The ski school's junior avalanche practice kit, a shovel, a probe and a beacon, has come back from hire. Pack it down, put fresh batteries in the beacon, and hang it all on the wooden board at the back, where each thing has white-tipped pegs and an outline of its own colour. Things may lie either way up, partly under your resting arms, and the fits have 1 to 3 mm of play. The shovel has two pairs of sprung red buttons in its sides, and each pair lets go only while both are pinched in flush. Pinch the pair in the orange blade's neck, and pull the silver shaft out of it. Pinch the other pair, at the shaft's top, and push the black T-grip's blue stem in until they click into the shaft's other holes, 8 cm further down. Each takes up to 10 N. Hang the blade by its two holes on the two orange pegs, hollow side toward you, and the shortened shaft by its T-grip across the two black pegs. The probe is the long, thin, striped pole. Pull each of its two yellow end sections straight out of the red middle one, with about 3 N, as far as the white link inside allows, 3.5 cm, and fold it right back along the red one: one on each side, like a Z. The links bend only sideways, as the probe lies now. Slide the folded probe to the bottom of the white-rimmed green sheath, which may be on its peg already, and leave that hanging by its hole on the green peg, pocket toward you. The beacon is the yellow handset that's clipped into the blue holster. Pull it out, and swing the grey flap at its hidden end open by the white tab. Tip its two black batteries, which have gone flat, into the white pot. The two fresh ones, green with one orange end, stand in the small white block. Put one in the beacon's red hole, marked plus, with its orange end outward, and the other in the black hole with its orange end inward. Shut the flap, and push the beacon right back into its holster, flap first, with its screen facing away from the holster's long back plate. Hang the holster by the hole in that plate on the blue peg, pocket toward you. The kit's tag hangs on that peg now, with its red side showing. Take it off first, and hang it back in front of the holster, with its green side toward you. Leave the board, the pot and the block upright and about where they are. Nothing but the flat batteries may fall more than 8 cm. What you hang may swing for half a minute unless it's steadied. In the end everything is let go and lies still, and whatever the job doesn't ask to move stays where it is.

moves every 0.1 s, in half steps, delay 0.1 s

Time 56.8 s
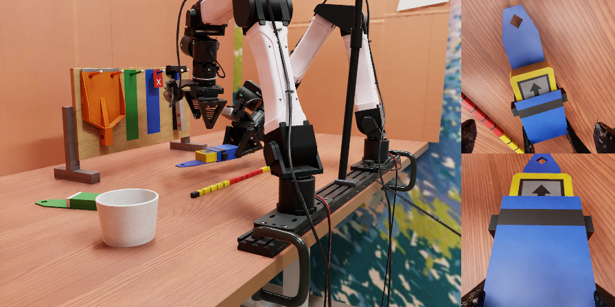C511 R501565550440560447434500575059 L487540535497599516451485586078

R496532483493490505490 L493562493480446474500
R504518484492492503490 L493572493484460480500
R508510481492492501490 L497572492487480489500
R510504481492492501490 L499570490489492493500
R510502481490492501490 L502560482486498495500
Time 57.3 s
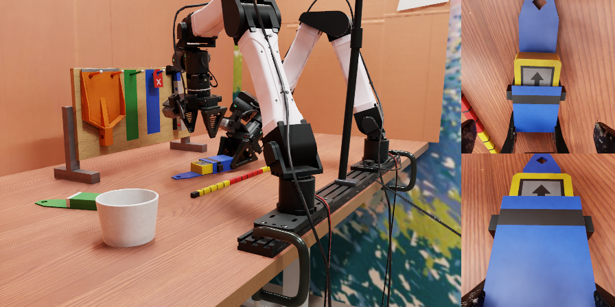C511 R499569550439560447433498574059 L485547537503599513432492573078

R510504481490492501490 L505554474484498494500
R510502481490492501490 L504548476484498494500
R512502481492492501490 L504544476484498494500
R512502483492492501490 L504542476486498495500
R509502487494494501490 L504542478486498495500
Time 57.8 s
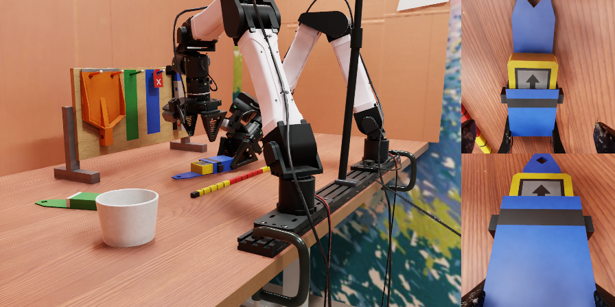C511 R499569549440558445432499573059 L486549537504599511432494573078

R509504491496496500490 L504534480488498495500
R509504495 L499520488492498497500
R506504497 L499508494
R504504498 L496502496
L498502496
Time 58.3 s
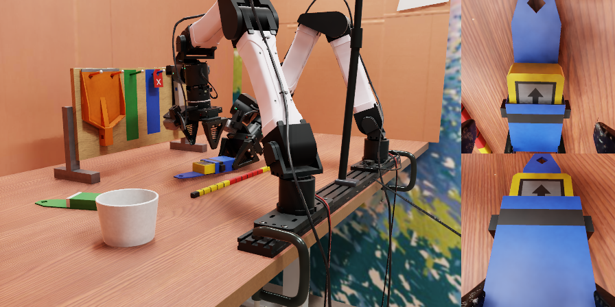C511 R500569547441557443431500572059 L486553535506600507432499573078

hold
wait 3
L494508495
L489516491
L489538491500498500500
L490554495
